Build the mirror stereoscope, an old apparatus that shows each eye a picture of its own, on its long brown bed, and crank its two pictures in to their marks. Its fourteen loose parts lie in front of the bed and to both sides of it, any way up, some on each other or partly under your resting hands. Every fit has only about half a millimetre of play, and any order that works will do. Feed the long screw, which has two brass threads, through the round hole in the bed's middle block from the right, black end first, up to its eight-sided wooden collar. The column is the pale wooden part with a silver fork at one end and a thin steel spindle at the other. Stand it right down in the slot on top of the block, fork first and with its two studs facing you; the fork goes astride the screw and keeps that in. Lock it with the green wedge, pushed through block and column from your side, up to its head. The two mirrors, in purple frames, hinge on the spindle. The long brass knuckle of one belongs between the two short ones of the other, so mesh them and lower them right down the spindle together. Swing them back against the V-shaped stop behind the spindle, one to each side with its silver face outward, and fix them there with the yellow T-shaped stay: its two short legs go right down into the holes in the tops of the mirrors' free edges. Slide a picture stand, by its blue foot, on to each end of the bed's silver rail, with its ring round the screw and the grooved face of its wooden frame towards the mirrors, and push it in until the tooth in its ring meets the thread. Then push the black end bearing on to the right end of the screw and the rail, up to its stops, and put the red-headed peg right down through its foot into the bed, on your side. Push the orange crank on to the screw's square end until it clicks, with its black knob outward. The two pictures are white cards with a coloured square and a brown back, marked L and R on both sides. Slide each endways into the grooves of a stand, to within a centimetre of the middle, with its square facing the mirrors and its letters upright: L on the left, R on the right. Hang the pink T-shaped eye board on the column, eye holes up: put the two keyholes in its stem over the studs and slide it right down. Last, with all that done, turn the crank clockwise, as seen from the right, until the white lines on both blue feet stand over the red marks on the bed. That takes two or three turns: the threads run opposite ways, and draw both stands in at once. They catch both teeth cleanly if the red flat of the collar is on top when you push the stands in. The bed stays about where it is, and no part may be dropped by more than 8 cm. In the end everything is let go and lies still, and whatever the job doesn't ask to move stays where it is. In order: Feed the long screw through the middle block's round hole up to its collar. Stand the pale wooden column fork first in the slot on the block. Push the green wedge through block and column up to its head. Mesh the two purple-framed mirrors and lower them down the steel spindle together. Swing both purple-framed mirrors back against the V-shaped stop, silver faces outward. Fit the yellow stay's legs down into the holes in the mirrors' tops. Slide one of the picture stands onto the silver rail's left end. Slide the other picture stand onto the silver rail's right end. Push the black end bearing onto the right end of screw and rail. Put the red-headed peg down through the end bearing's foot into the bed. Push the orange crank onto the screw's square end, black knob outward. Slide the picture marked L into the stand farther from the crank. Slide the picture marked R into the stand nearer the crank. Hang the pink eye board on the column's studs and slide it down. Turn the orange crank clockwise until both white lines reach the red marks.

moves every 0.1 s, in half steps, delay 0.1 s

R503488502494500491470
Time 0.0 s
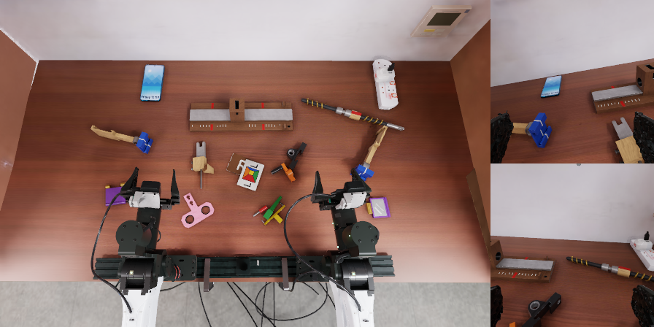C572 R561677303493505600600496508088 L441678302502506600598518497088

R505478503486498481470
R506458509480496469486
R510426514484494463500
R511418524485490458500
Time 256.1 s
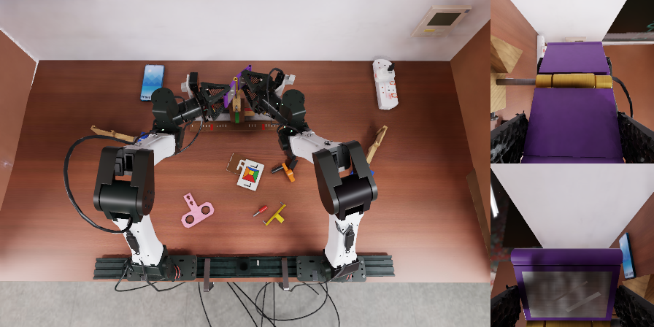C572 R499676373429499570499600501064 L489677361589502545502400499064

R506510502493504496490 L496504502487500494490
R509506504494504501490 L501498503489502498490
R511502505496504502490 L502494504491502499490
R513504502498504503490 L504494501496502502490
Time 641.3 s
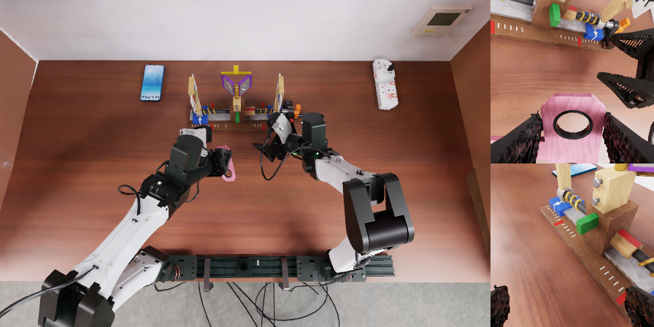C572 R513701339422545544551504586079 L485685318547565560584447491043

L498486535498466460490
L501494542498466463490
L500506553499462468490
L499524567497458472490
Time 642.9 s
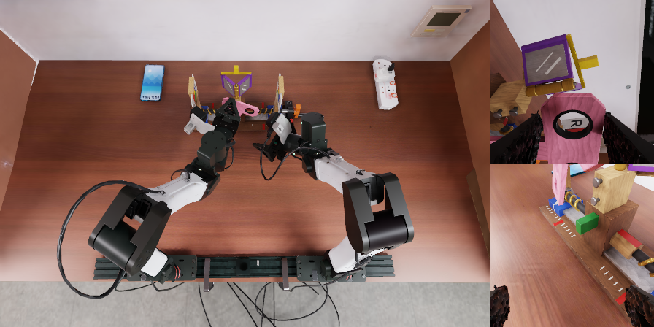C572 R513701339423545545551503586079 L490676352517508598524403504043

L478552504504466465490
L478556504502470468490
L480544508501476477490
L485534512500484486490
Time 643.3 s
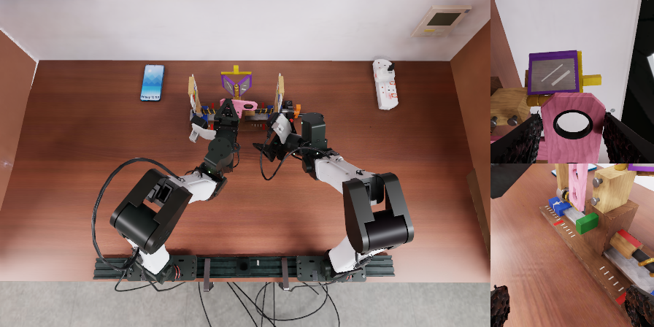C572 R513701339423545545551503586079 L488680354504500600506400500043

L491522513499488490490
L493518514499492494490
L492520516499492494490
L492522512498494496490
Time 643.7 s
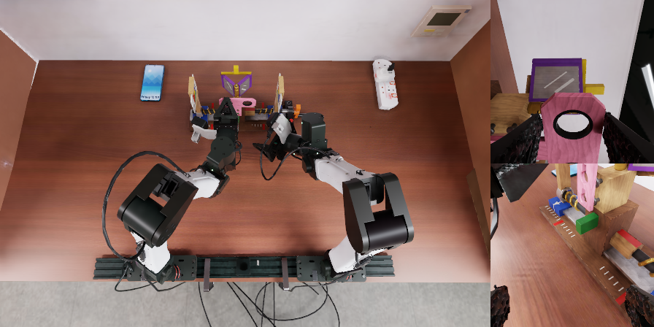C572 R513701339423545545551503586079 L487681356500499600500400499043

L492524509497494498490
L489522505497494501490
L491522503497494501490
L489524502497494501490
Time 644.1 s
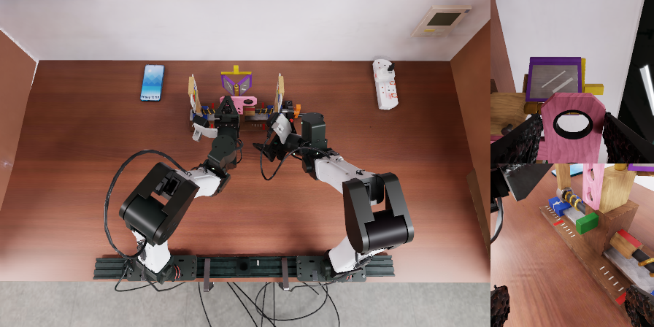C572 R513701339423545545551503586079 L488680357500498600499400498043

L489524502497494501490
L489520502497494501490
L492510502
L494504501
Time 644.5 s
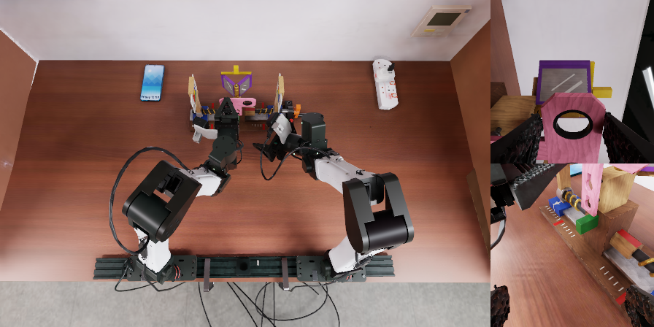C572 R513701339423545545551503586079 L487683357498500600500400500043

hold
hold
hold
hold
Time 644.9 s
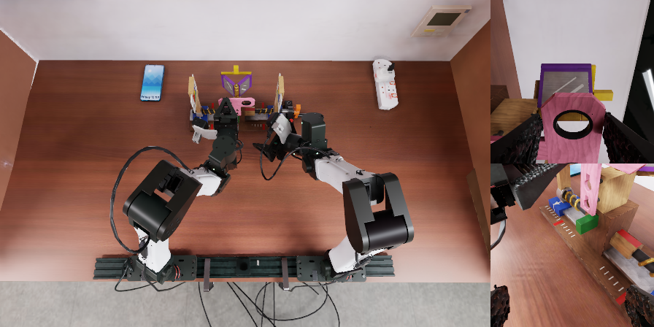C572 R513701339423545545551503586079 L486683357497500600500400500043

hold
L501500503
L499500504
L499500504
L502500504
L502500504500504500490
L505498503
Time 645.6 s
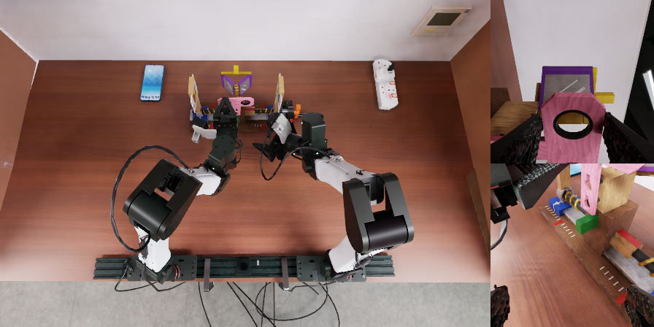C572 R513701339423545545551503586079 L486684358496500600500400500043

L503498502
L508498503
L508498503
L507498504
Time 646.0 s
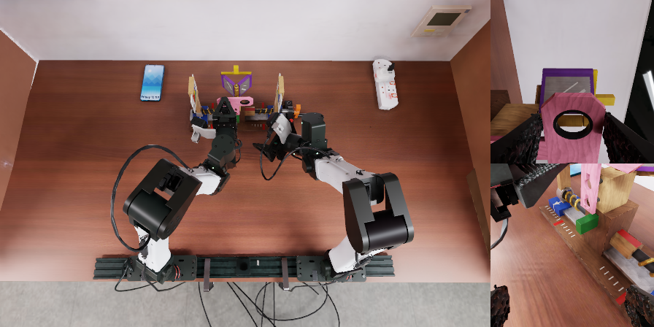C572 R513701339423545545551503586079 L485684358496500600500400500043

L505500503
hold
hold
L499502502
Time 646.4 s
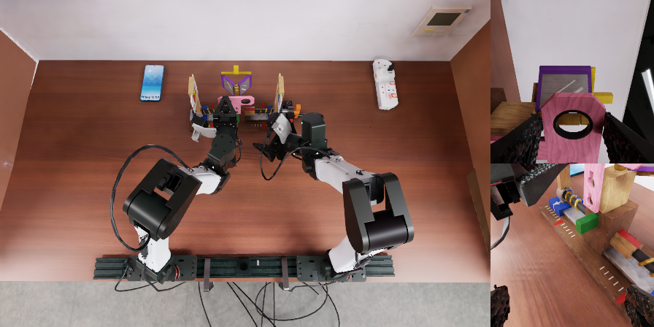C572 R513701339423545545551503586079 L486683359497499600499400499043

hold
hold
L500500500
L500498500
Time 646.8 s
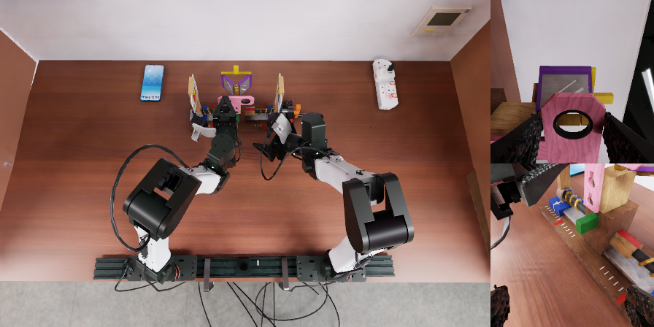C572 R513701339423545545551503586079 L486683359497499600499400499043

L502498501
L503496499
L504496501
L506498499
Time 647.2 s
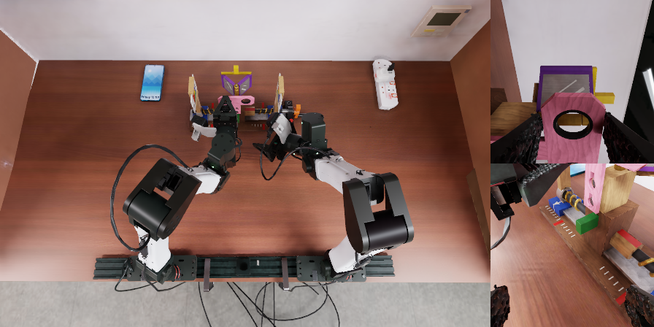C572 R513701339423545545551503586079 L486684359498500600499400500043

L506500499
L506502499
L504502498
L503502499
L500504500
hold
L497502501
hold
L496500499
L496500499
L498500499
L501498498
L503500499
hold
L502500501
L501500503
hold
L499502504
L499502504
L499502504
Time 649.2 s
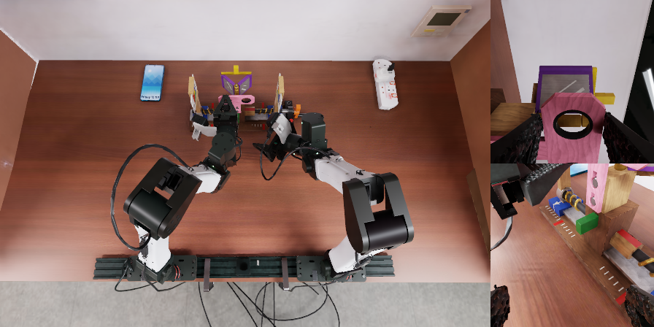C572 R513701339423545545551503586079 L486683360497500600499400499043

L499500504
L499500504
L499500504
L499502504
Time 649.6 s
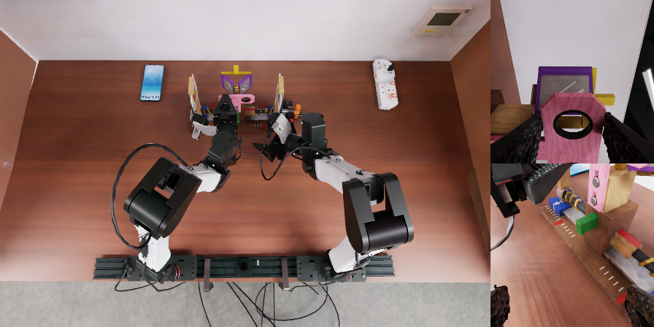C572 R513701339423545545551503586079 L486683360497499600499400499043

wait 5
L501500498
L504500498
hold
L502500497499500502490
L502502497
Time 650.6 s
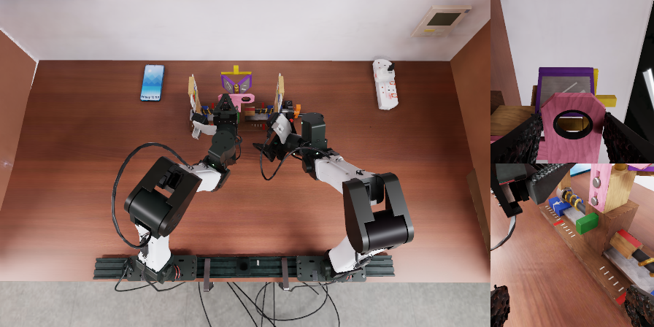C572 R513701339423545545551503586079 L486684361497500600500400500043

L502502497
L502502497
L502504497
L502504497
L502506497
L502506497
L502508497
L502506497
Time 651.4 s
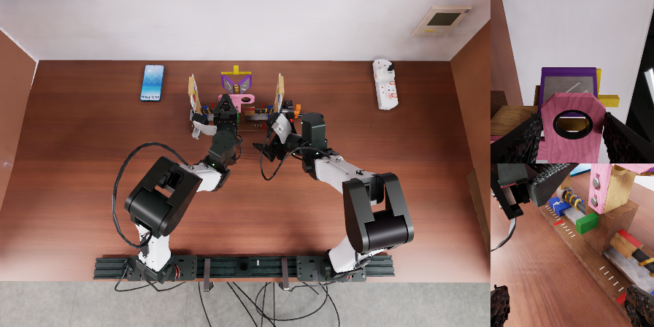C572 R513701339423545545551503586079 L486684361497500600500400500043

L502504497
L502504497
L502504497
L502504497
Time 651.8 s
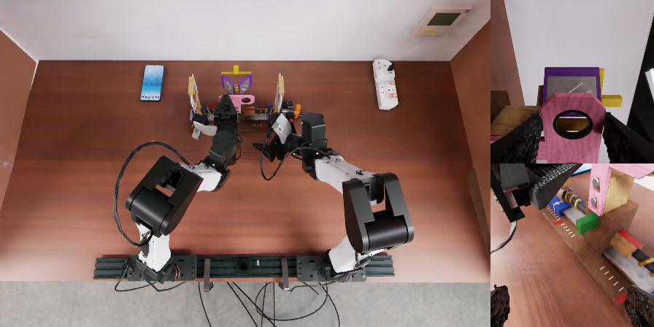C572 R513701339423545545551503586079 L486685361497501600500400501043

L501502496
L501508496499500502490
L501516496498500503490
L501520496
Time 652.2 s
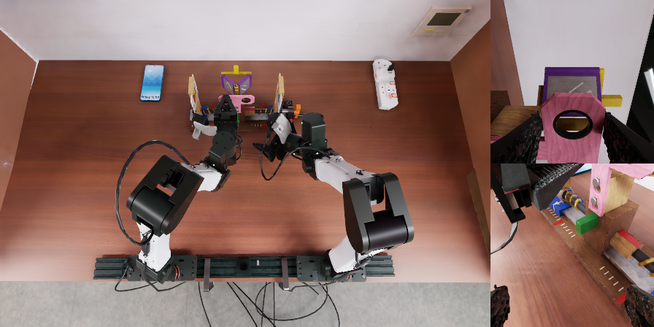C572 R513701339423545545551503586079 L486685361497500600500400500043

L499526494494500506490
L500500500500500500490
L500500500
hold
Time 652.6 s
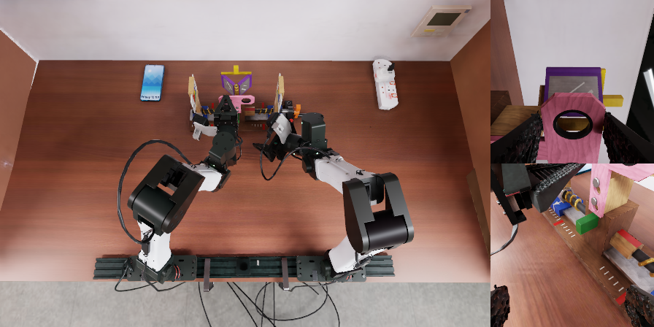C572 R513701339423545545551503586079 L486686361497500600500400500043

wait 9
L500500500500500500527
L500500500500500500527
L500500500500500500523
hold
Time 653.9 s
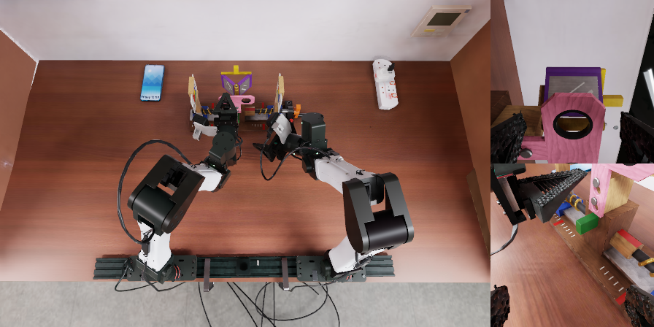C572 R513701339423545545551503586079 L486686361497500600500400500068

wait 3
L503496478
L504492457
L499494458
L502482453
L500472454505498496500
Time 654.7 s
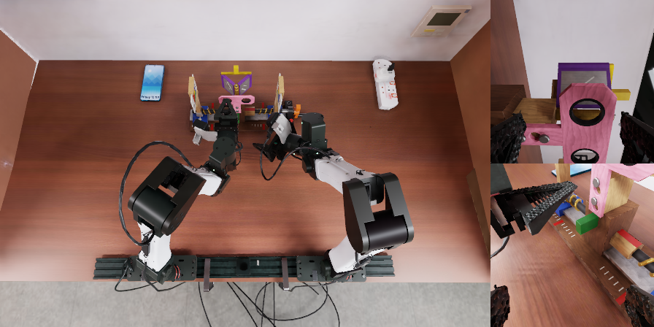C572 R513701339423545545551503586079 L486688357498502600501400502069

L498476453505498496500
L498480460505498496500
L496484466
L497484469
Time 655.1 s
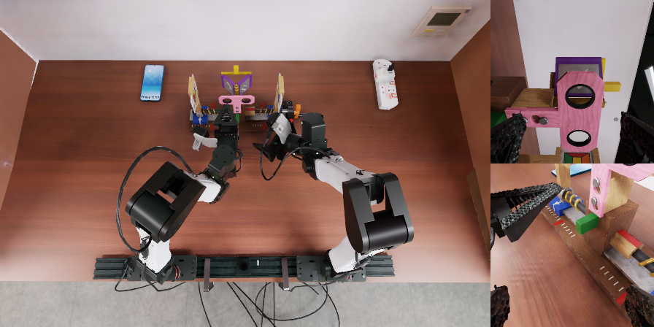C572 R513701339423545545551503586079 L487687352499501600500400501069

L498482470
L498482470501498498500
L498484470
L497484472
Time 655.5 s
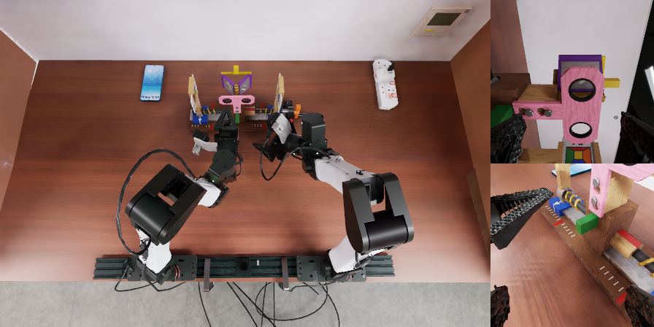C572 R513701339423545545551503586079 L487688349498501600500400501069

L497486479
L497484483
L497480486
L497480486
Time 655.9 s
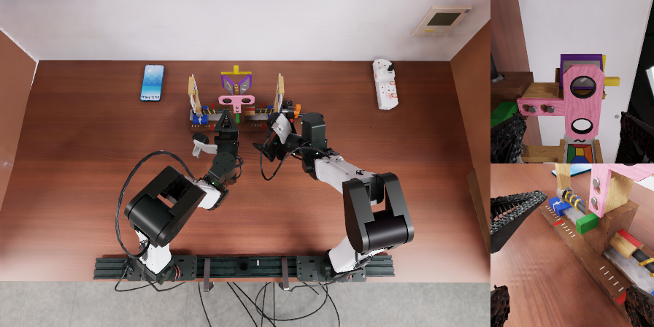C572 R513701339423545545551503586079 L487688348498501600501400501069

L497482486
L497482486
L499486490
L499492494
hold
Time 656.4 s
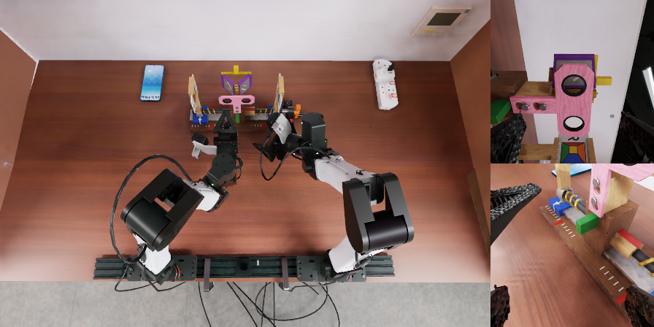C572 R513701339423545545551503586079 L487686346498500600500400500069

hold
hold
hold
hold
R527498518506504492467 L496504502497502508500
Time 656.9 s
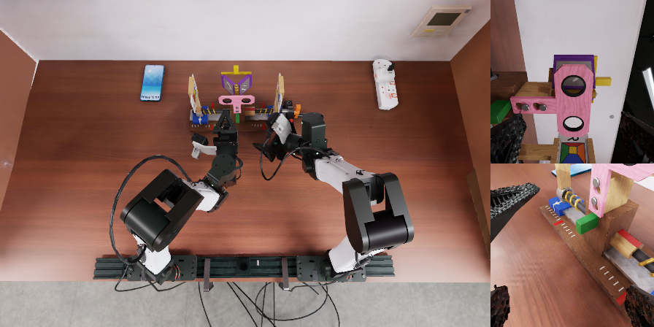C572 R513701339423545545551503586079 L486686346497500600500400500069

R552498534509508482467 L491508506493506517500
R564492545514508476485 L487510508490508522500
R581486554521508468500 L490510508487512530500
R589486550522502464500 L488510507487514534500
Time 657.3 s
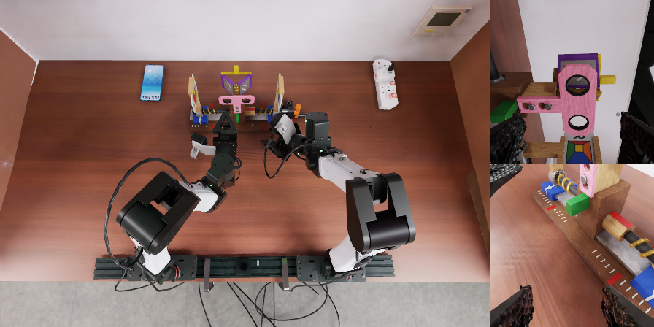C572 R518704340427552545553501585046 L486687346499504600505400504069

R581490540521500466500 L494508506491514532500
R580494527519494465500 L494510506488516535500
R580504510511488462500 L494518506485518540500
R569504508509488468500 L494512506488516535500
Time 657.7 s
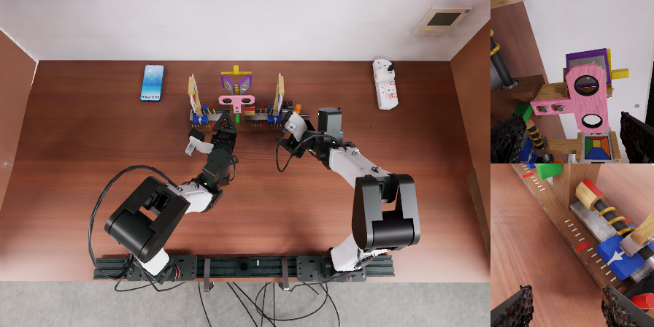C572 R530708342436563544552493585046 L485688345504512599520403511069

R575490514514486468500 L498502511493516532500
R583486512512484467500 L502500516494516534500
R586486512512484467500 L502496518496514531500
R588484523516476462500 L499498519493516536500
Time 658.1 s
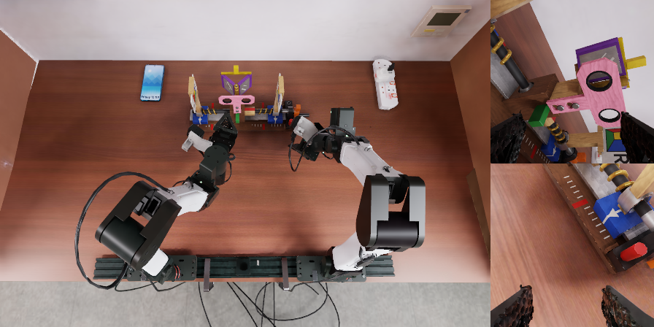C572 R542710339444573538546489588046 L484691345509520598536408515069

R589488528513470458500 L499502519491518539500
R579492558516466458500 L496510517490518544500
R566498581518464459500 L498518513490518544500
R546498572517470468500 L500512514494516534500
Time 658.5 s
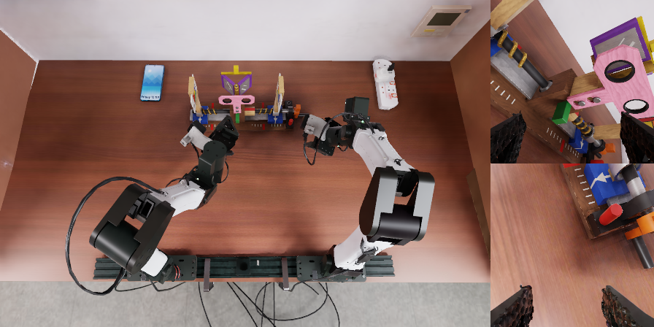C572 R553710343453582532531481593046 L483695345511531594554418520069

R532502572516472472500 L498512513493514532500
R520506578515472474500 L496516514493514532500
R513508588517472475500 L495522511492514533500
R508514582514474476500 L491526513490516537500
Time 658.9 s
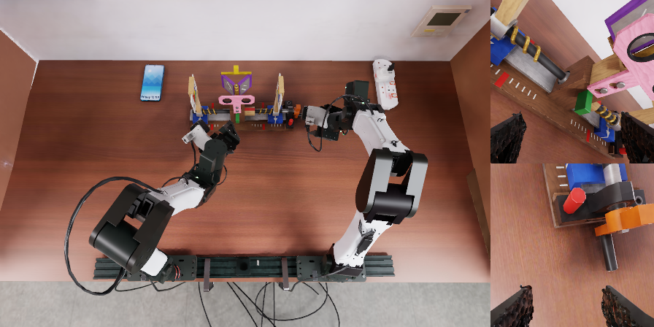C572 R557713354459586531514472595046 L483700344513539591568430521069

R501516578513472477500 L488534514485520540500
R502506554509480482500 L487538516484522542500
R504500529508488488500 L488540514483526544500
R507490514504494493500 L489546509483528544500
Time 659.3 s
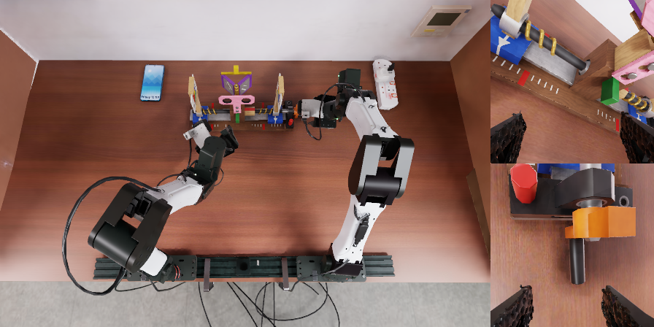C572 R557717364464588530500467595046 L481706343512550586582446521069

R506488513505496496500 L488548507481528543500
R503488514505498496500 L492540509486524532500
R504490512 L493532510488522525500
R503492509 L492530509487520523500
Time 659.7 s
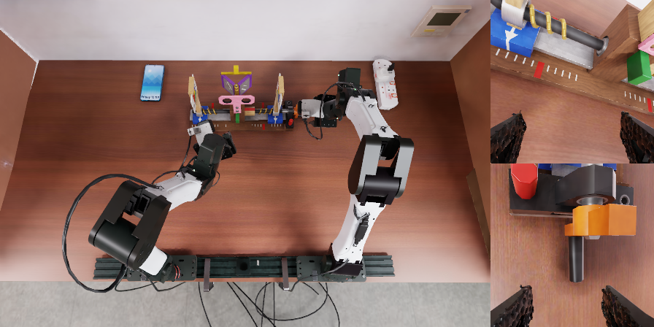C572 R557716365465588531498466594046 L479711341512560579592463514069

R501496506 L492530509487518523500
L492528509488516521500
L494522513492512516500
L492522512493512514500
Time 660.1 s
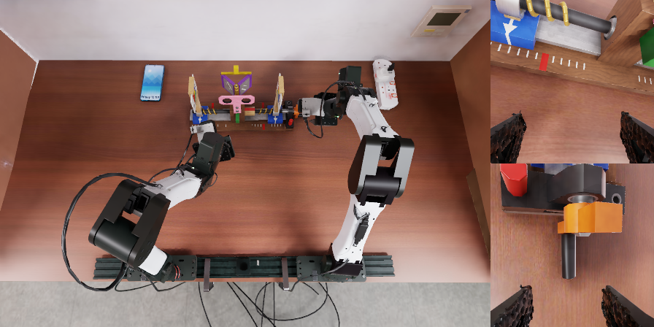C572 R558715366466588532498465594046 L478714340512566575596473509069

L491524511491512513500
L490528508490514515500
L492522512491512513500
L494518513494508508500
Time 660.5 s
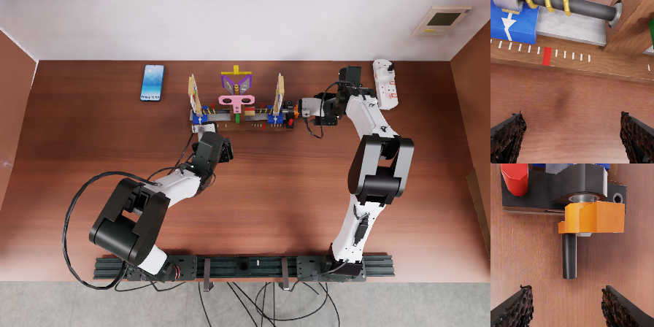C572 R558715366466588532498465594046 L478716339512569572597478505069

L497512515497504505500
L496512514
L496512514
L496512514
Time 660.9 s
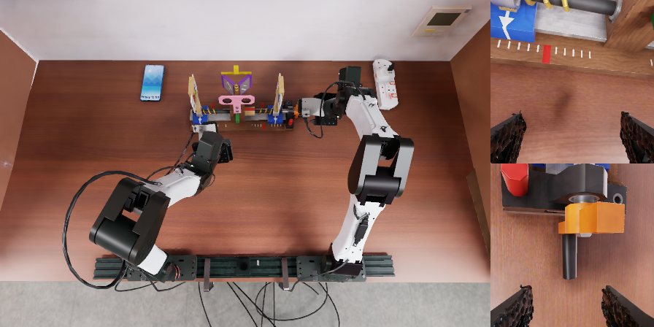C572 R558715366466588532498465594046 L477717339512570571598480503069

L495510511
L498506506
hold
hold
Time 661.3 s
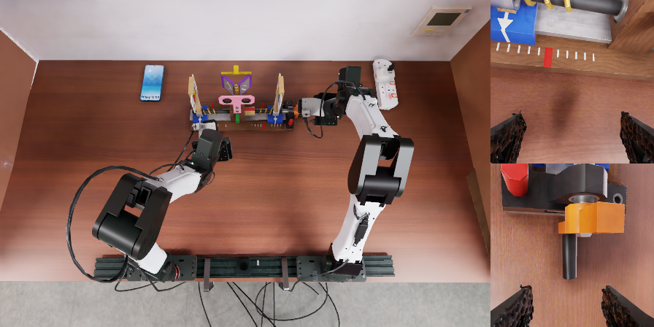C572 R558715366466588532498465594046 L477718341511570570598481503069

hold
hold
R494512508501502503487
R490522515501502503487
R486530517501504503493
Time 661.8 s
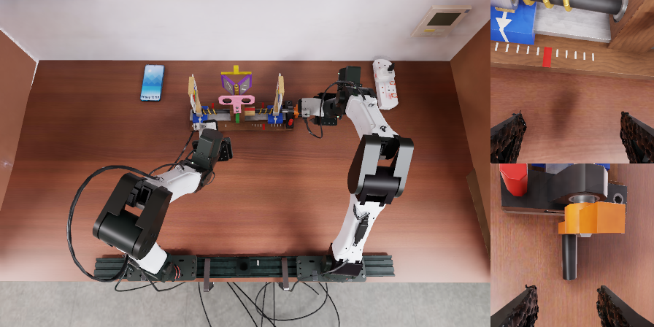C572 R558716366465588532498465594037 L477718341511571570598481503069

R487526516
R489518512
R492514512
R495514511
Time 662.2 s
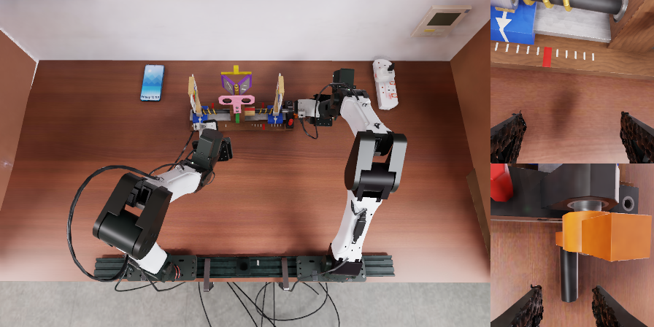C572 R555721368465588531498466594033 L477718341511571570598481503069

R494514508500500500500
R496516507
R497512505
R498508503
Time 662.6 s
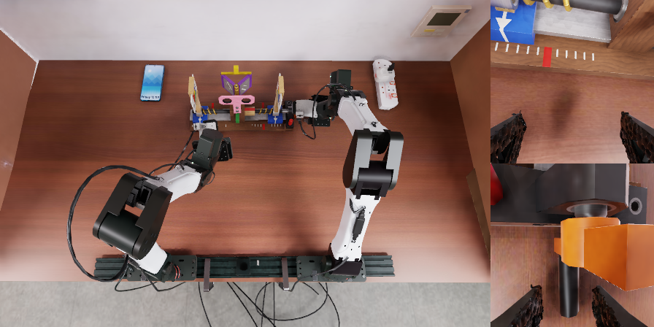C572 R554724368465588531498466594033 L477718341511571570598481503069

R499502504
hold
R501502503
hold
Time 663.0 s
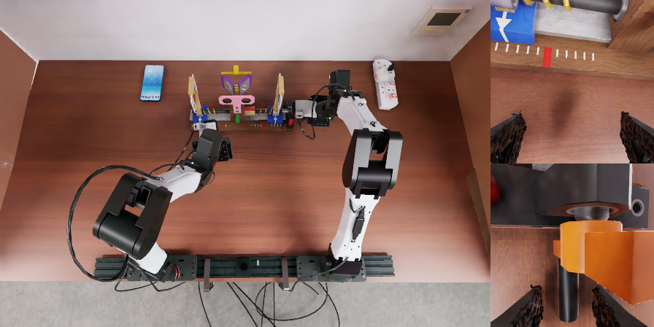C572 R554724369465588531498466594033 L477718341511571570598481503069

hold
R501504498
R499504497
R499504497
R499504497
R501504496
R501504496
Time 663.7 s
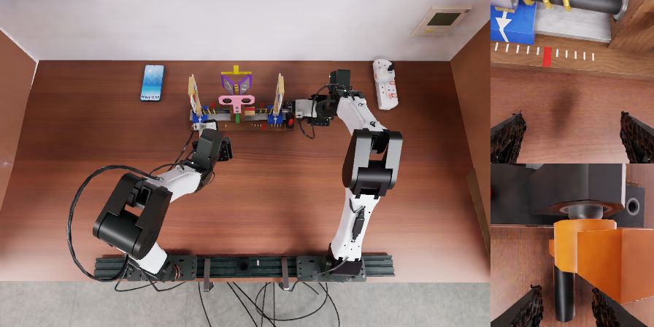C572 R554724369465588532498465594033 L477718341511571570598481503069

R501504496
R501504496
R501504496
R501504496
R501504496
R499502497
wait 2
R501500498500498500468
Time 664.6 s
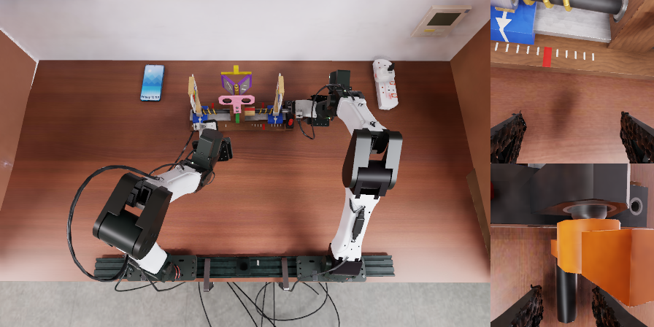C572 R554724369465588532498465594033 L477718341511571570598481503069

R501500498500498500468
R500500500500498500489
R500500500500498500489
R500500500500498500489
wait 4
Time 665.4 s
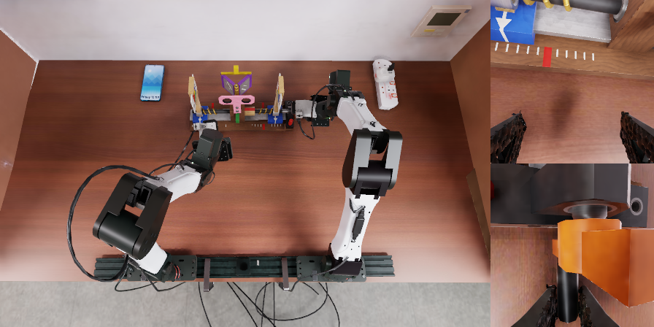C572 R554724369465588532498465594013 L477718341511571570598481503069

R500492486
R498484470
R511478459502502501490
R520472456
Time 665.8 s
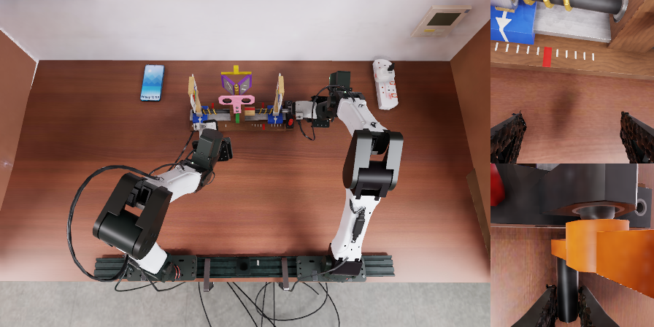C572 R554724367465588532498465594013 L477718341511571570598481503069

R516466458500502500490
R512460460
R512444479503502499490
R512428493506500499490
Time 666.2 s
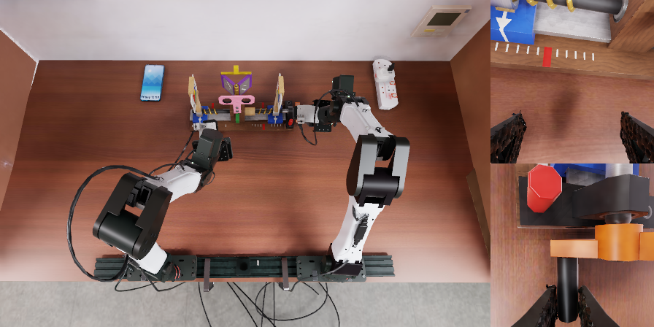C572 R554720363464588532498465594013 L477718341511571570598481503069

R507428504507500497490
R502426511508500498490
R497440519506500499490
R491452525503498499490
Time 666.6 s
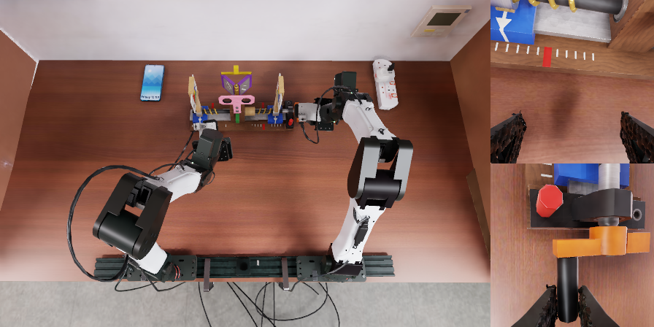C572 R555716361464589529498468595013 L477718341511571570598481503069

R493456539
R494468544
R495478550507500497490
R495478562511500498490
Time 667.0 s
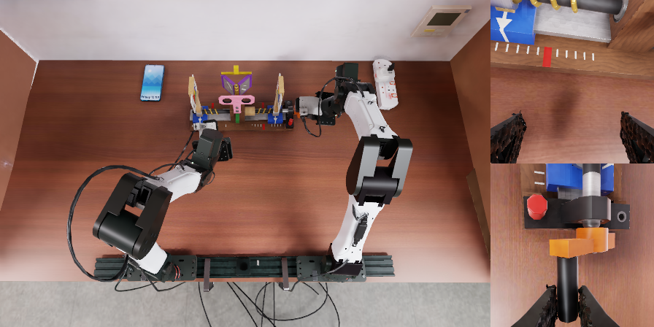C572 R555712363464590525498472596013 L477718341511571570598481503069

R495486569514502497490
R495498576517502497490
R495518572517502497490
R496540545505504496490
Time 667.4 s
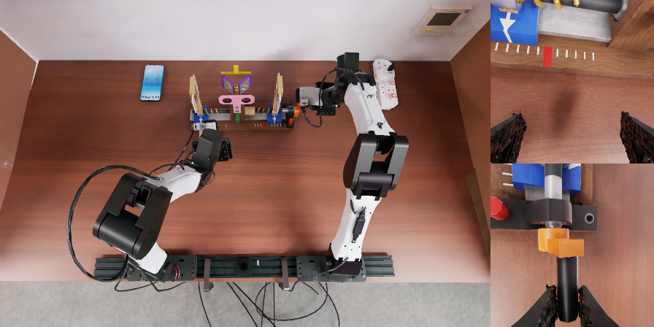C572 R554710372463588530497466594013 L477718341511571570598481503069

R498554513495504497490
R499568494489504498490
R503548485495502497490
R506530480498502496490
